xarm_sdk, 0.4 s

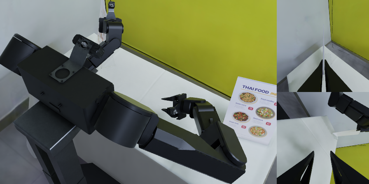R 374 -110 146, -12 91 -39, 49 39 78, 43. L 524 329 293, 52 73 -44, 74 -64 -21, 4. Camera -344 -506 1153, 53 39 -75, 60 -80 0
right.set_servo_cartesian([374.4, -110.3, 146.0, 116.6, -29.6, 173.3])
right.set_gripper_position(367)
left.set_servo_cartesian([524.4, 328.9, 292.7, -154.6, -61.1, 26.4])
left.set_gripper_position(37)

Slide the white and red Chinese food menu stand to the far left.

right.set_servo_cartesian([374.4, -110.3, 145.9, 116.6, -29.6, 173.3])
right.set_gripper_position(369)
left.set_servo_cartesian([545.6, 354.3, 289.9, -149.4, -61.7, 40.0])
left.set_gripper_position(0)
